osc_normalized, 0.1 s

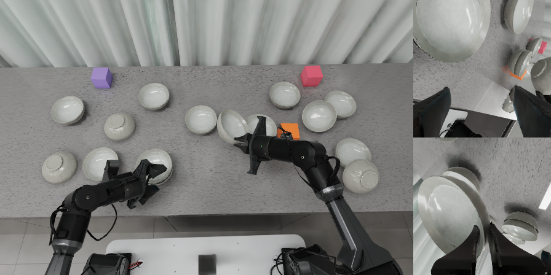R 312 -100 177, 44 58 -69, -89 18 -41, 10. L 223 135 141, 44 -63 -64, 55 -38 74, 69. Camera 0 5 850, 44 -2 -90, -3 -100 0

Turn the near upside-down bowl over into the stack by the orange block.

[0.054, -0.145, -0.044, -0.204, -0.037, 0.016, 1.00, 0.007, 0.104, -0.044, 0.188, -0.068, 0.008, -0.38]
